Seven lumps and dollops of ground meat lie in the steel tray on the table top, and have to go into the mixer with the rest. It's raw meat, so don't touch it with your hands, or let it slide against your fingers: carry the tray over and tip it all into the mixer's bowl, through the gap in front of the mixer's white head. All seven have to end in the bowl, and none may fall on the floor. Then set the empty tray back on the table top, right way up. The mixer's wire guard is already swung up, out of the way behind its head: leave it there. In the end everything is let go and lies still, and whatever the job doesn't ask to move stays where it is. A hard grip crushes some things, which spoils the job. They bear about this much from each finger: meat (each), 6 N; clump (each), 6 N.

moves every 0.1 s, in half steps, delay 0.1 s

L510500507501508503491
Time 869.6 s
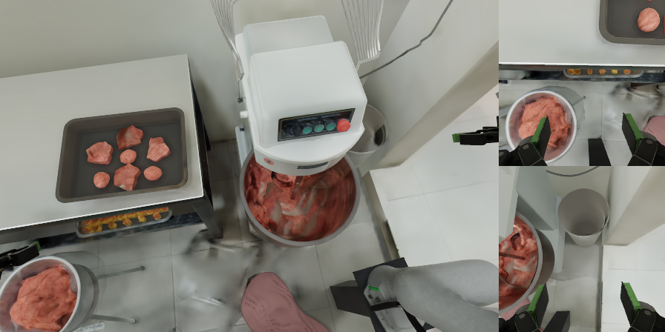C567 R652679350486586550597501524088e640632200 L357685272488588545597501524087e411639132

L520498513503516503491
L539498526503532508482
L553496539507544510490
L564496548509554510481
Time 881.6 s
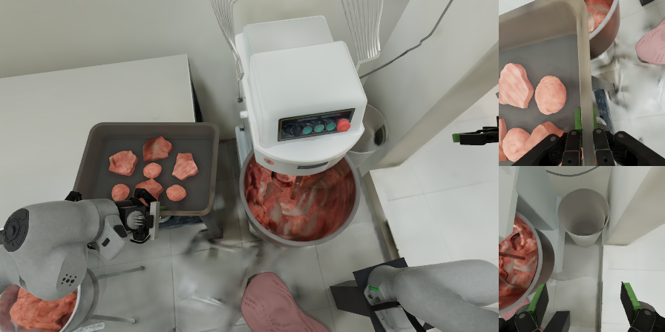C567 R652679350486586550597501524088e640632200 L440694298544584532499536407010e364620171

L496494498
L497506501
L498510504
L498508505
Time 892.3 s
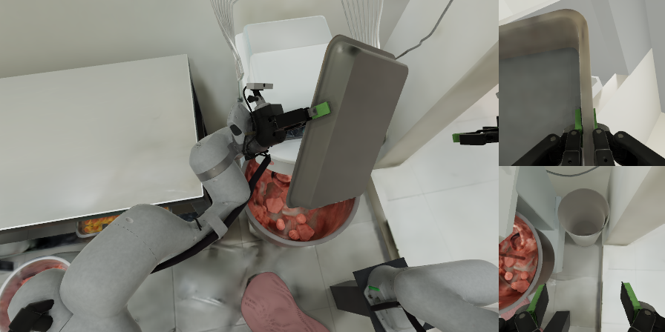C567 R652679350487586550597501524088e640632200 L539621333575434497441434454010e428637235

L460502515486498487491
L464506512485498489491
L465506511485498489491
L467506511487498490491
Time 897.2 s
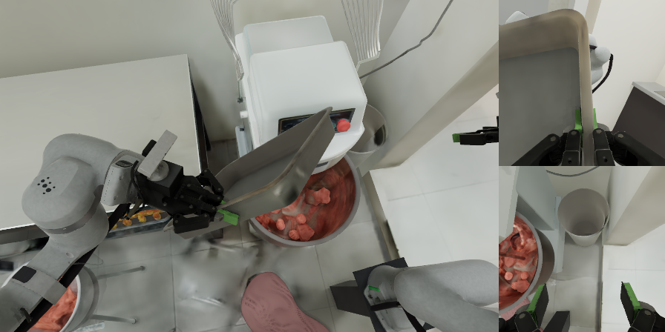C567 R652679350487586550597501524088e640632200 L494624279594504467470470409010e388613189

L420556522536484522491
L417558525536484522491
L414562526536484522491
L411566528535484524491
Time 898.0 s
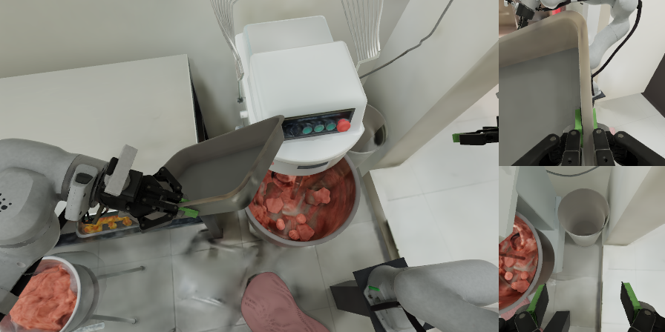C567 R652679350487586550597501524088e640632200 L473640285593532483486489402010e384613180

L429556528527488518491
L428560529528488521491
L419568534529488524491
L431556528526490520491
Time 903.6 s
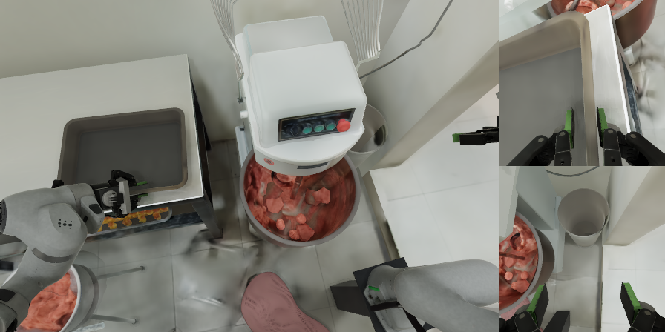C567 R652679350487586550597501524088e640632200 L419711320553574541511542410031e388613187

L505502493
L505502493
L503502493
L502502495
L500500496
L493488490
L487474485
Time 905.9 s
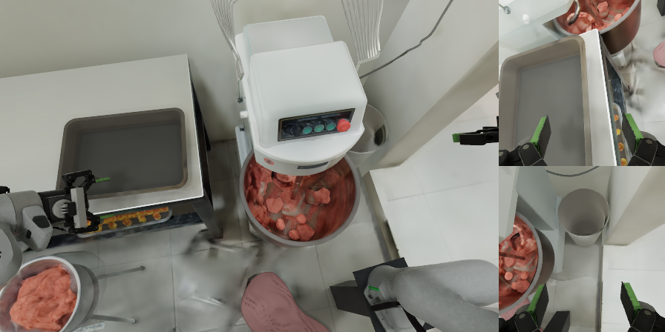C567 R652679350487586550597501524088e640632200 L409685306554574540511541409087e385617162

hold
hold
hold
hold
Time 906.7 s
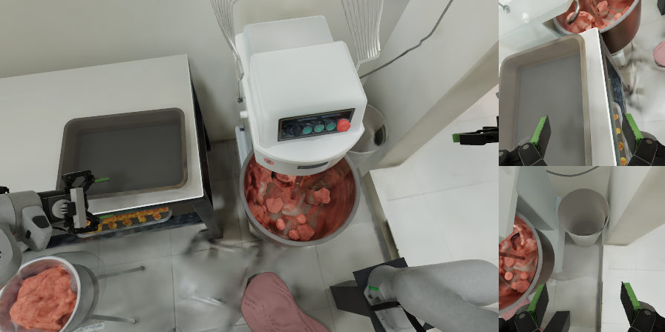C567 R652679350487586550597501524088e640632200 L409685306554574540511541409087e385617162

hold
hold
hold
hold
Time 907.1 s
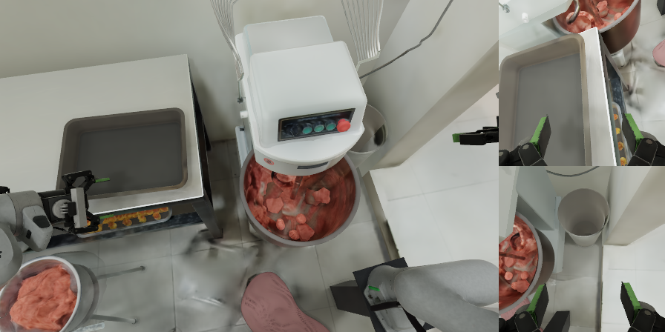C567 R652679350487586550597501524088e640632200 L409686306554574540511540409087e385617162

done
